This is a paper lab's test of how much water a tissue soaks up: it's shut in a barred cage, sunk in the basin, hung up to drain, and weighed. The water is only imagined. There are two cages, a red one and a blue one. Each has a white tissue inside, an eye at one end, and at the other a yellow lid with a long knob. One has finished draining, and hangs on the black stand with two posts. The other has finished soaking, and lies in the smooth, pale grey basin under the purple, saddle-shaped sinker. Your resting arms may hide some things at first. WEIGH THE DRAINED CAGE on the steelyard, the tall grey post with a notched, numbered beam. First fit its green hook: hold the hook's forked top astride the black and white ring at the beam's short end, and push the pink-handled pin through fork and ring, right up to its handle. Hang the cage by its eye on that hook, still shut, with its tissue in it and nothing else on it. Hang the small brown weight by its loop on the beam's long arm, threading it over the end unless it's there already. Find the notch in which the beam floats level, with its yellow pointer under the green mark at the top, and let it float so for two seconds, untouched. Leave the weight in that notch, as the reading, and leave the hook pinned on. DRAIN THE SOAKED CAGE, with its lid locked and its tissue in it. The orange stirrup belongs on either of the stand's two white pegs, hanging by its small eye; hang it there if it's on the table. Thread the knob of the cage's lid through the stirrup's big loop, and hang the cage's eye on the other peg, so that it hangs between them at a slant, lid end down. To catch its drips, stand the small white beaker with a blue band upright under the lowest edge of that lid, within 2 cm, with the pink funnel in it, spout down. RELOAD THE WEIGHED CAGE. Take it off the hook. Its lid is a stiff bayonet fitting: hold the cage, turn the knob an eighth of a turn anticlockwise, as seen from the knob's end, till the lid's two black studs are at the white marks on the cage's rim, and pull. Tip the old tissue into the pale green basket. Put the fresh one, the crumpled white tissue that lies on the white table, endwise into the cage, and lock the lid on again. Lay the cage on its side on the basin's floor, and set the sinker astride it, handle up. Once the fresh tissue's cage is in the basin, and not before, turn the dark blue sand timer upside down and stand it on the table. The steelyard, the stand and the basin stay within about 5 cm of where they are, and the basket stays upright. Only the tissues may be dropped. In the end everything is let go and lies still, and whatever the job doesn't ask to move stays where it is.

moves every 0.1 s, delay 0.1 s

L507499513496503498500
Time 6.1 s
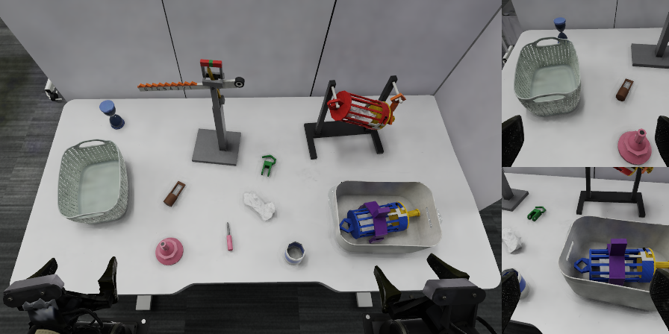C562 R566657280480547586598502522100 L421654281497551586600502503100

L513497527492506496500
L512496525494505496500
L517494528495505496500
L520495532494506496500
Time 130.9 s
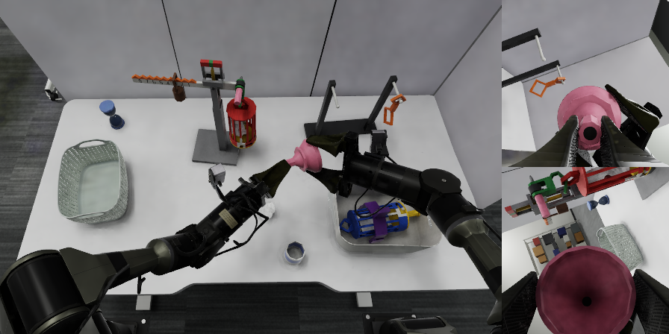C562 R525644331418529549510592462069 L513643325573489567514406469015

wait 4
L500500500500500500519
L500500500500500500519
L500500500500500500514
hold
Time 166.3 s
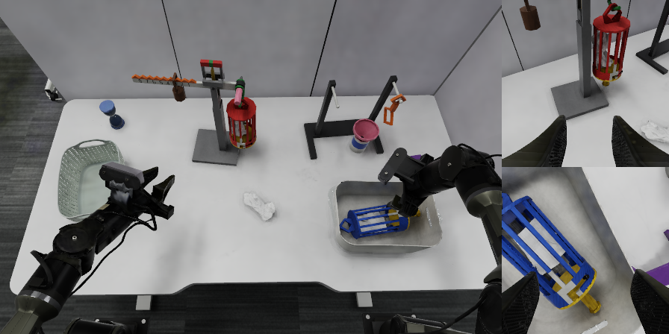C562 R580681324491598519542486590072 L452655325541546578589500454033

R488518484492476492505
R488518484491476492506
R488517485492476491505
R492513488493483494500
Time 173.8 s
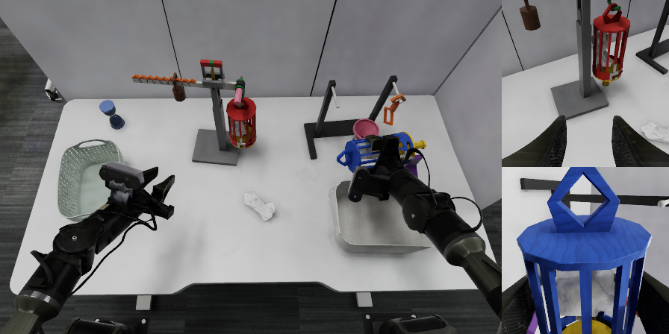C562 R561667346485551585493414551071 L452655325541546578589500454033

R481502527522501505490
R480501526522501505490
R478502528523500505490
R481500524520500505490
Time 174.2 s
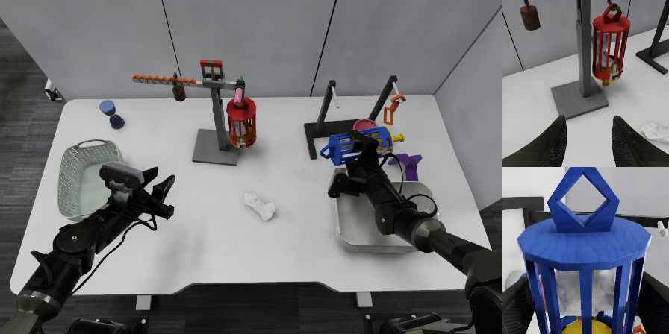C562 R553674355483531594496405530071 L452655325541546578589500454033

R485497524518501505490
R487494524515501505490
R488491525514500504490
R489490522512500504490
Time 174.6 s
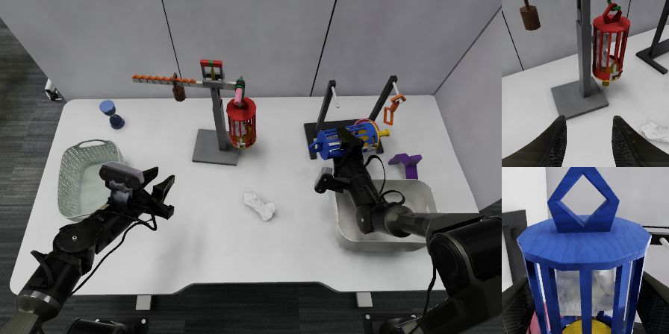C562 R550677361483520597498402520071 L452655325541546578589500454033

R491490515509500503490
R493489513506500503490
R494488513505500502490
R495488513504500502490
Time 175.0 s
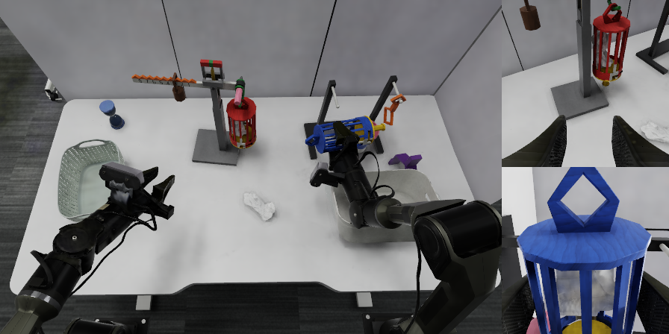C562 R548677365483515597499401515071 L452655325541546578589500454033

R496489513504500502490
R496491512503500502490
R497492512503500502490
R498488512503500502490
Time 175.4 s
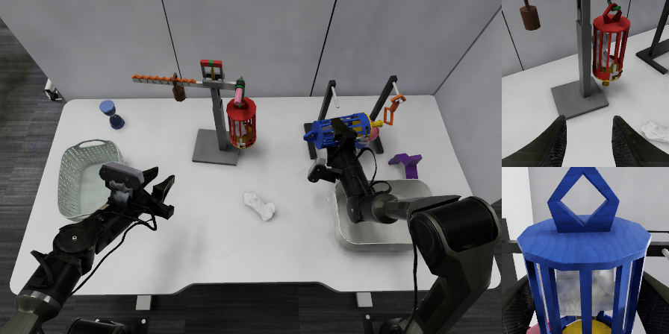C562 R548678368483515597500401515071 L452655325541546578589500454033

R498487509504500502490
R498487507504500501490
R498487505504500501490
R498486505504500501490
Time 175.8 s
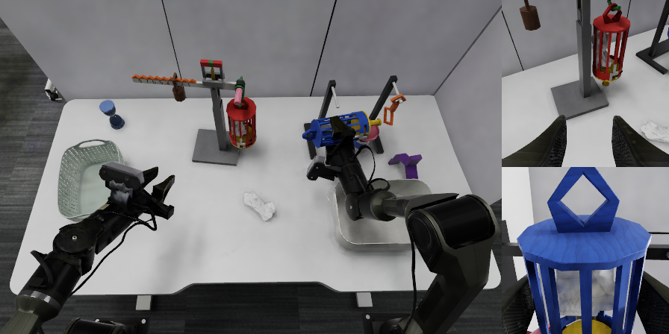C562 R547679369483515597500401516071 L452655325541546578589500454033

R498486505504500501490
R498486505504500501490
R499488504504500501490
R499491502
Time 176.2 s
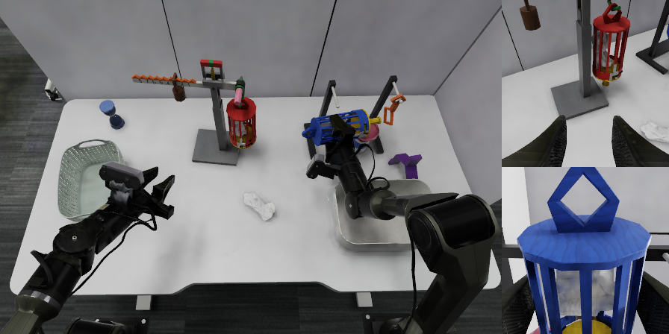C562 R547677370483514598501401514071 L452655325541546578589500454033

R500493501
R500494501
R500495500
R500495500
R500496500
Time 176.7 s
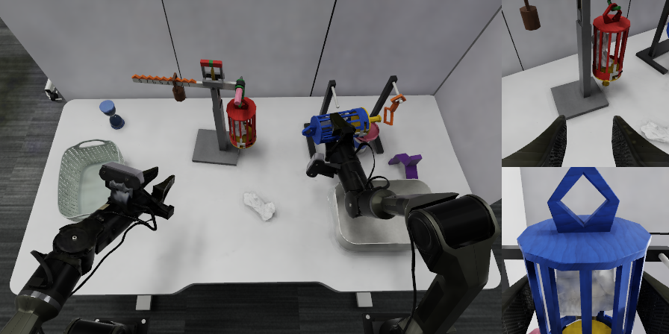C562 R547676370483512598501401513071 L452655325541546578589500454033

R500497500
hold
hold
hold
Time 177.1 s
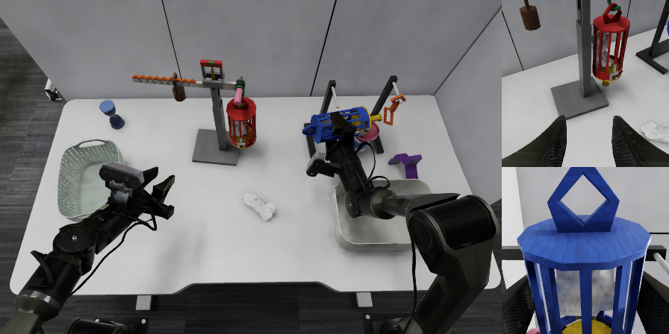C562 R547676370483512598501401512071 L452655325541546578589500454033

hold
R506499501
R511498502501500501490
R513499503
R513500503
R513501502
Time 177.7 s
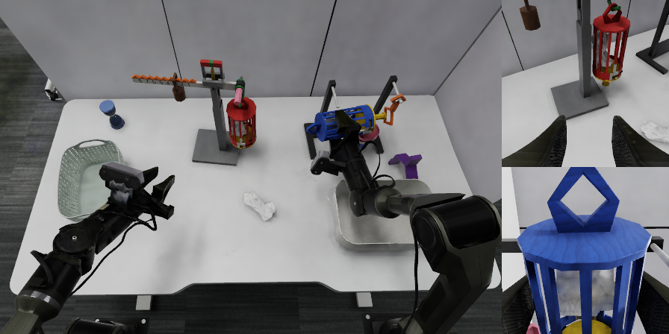C562 R551675372483510598502401511071 L452655325541546578589500454033

R514502502
R515502502
R515501502
R511497501500499507490
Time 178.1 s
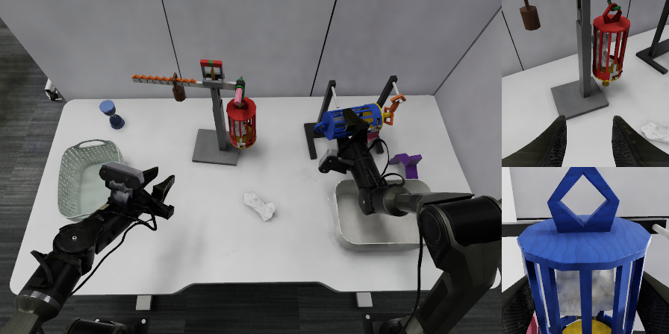C562 R556675373483510598502401511071 L452655325541546578589500454033

R508493499499498512490
R505489498499497516490
R504488497499496517490
R504489497498497517490
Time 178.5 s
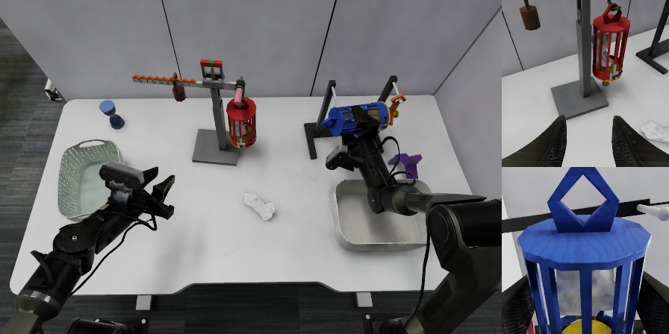C562 R559670373479506598519402510071 L452655325541546578589500454033

R504490498498498517490
R504491499498499517490
R505492500498500517490
R504493503499503514490
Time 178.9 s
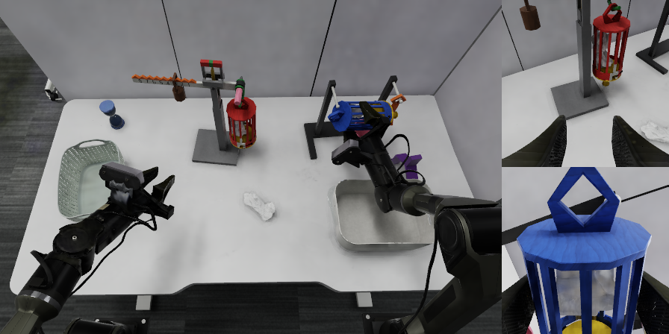C562 R560666372478504597535407512071 L452655325541546578589500454033

R503494506499506511490
R502497509499510506490
R501500510499512504490
R500503508498510502490
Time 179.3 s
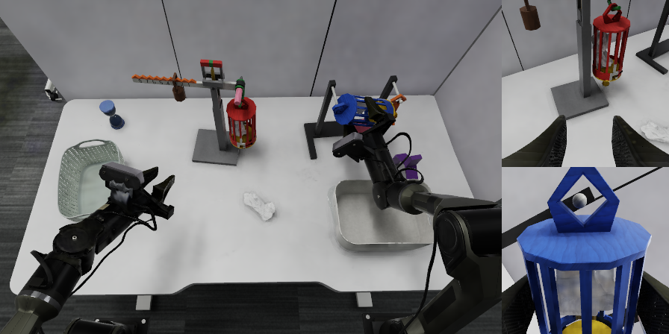C562 R560663375486500599544410507071 L452655325541546578589500454033

R500508507497509501490
R499508508498509501490
R499511506498506500490
R499513504498503500490
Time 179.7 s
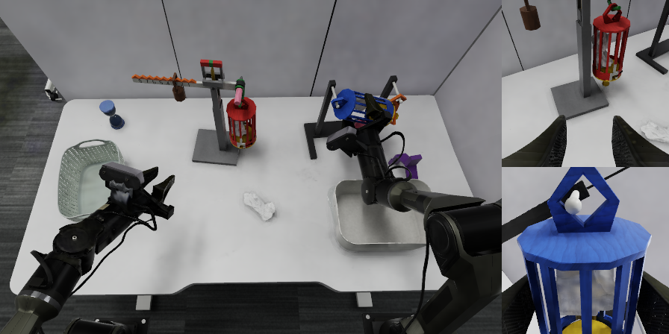C562 R561664377496501600545411503071 L452655325541546578589500454033

R499513502
R498511501
R498508501
R498507501
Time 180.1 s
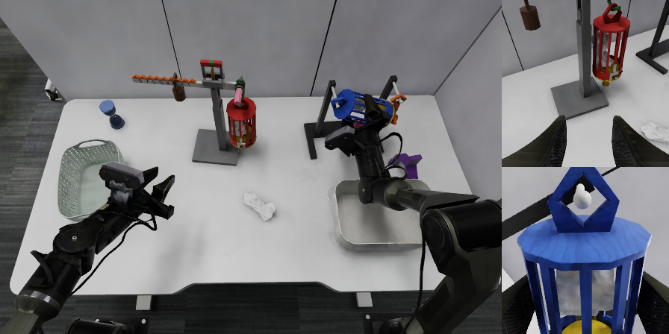C562 R561665377496501600545411503071 L452655325541546578589500454033

R498508501
R498506500
R499504500
hold
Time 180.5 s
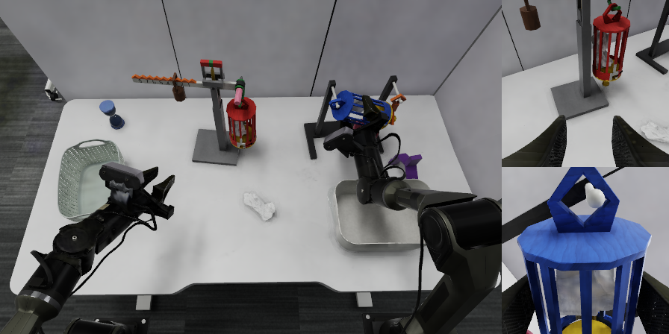C562 R560666377496502600545411504071 L452655325541546578589500454033

hold
hold
hold
R500500500500500500517
R500500500500500500517
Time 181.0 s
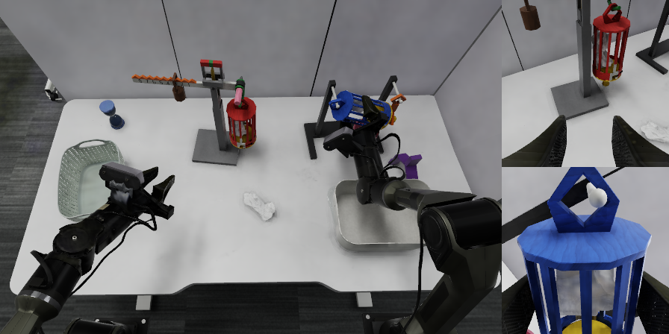C562 R560666377496502600544410504073 L452655325541546578589500454033

R500501500500500500514
R500502500
R500503500
R500503500
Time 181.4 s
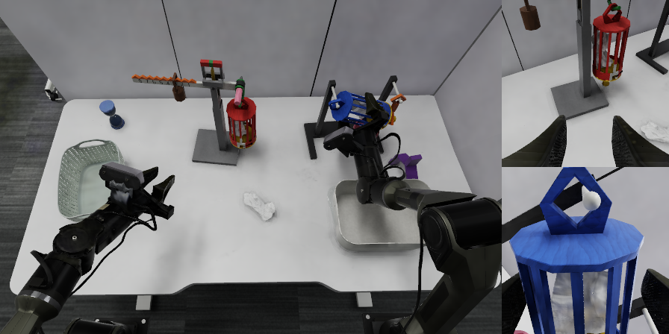C562 R560666377496501600544410503086 L452655325541546578589500454033

R500503500
R500503500
R500503500
R500503489
R501503479
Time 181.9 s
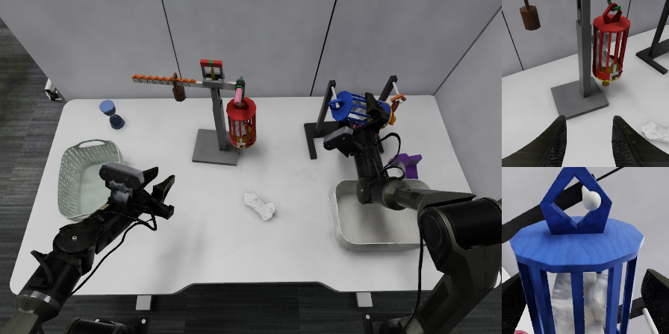C562 R560666377496502600544410503086 L452655325541546578589500454033

R500502466498499501500
R499496458500499502500
R498493463501499503500
R488490471499495509500
